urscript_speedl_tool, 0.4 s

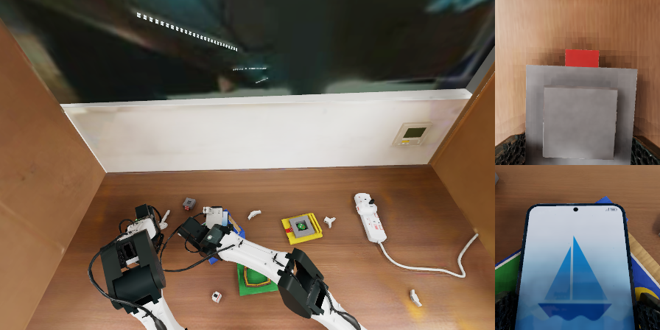R -135 788 431, -1 71 70, 100 -1 2, 76. L -394 865 372, -34 94 2, 7 0 100, 60. Camera 882, -2 72 69, 100 3 0

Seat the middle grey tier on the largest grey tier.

speedl(in_tool([-0.001, 0.003, -0.002, -0.01, -0.01, -0.01]), a=5) # right
rq_move(71) # right
speedl(in_tool([0.000, 0.000, 0.000, 0.00, 0.00, 0.00]), a=5) # left
rq_move(115) # left
